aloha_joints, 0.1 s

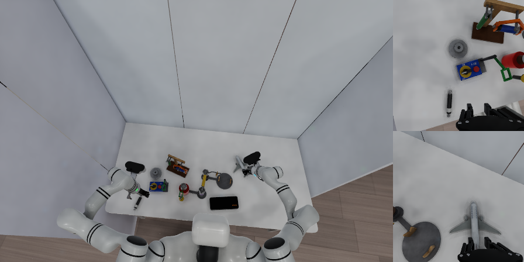R joints 30 89 -111 -70 -125 -59 172, 434 -260 59, 35 17 -92, 45 -89 1, 29. L joints -24 -63 115 99 100 82 -196, 263 315 148, -2 -11 -99, -28 -95 11, 30. Camera 27 21 1349, 46 1 -89, 1 -100 -1
[-0.417, -1.099, 2.002, 1.721, 1.740, 1.426, -3.428, 0.48, 0.524, 1.560, -1.944, -1.229, -2.190, -1.029, 2.998, 0.47]

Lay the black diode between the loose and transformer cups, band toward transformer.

[-0.366, -1.108, 2.022, 1.698, 1.781, 1.386, -3.373, 0.49, 0.524, 1.560, -1.943, -1.229, -2.190, -1.030, 2.998, 0.44]
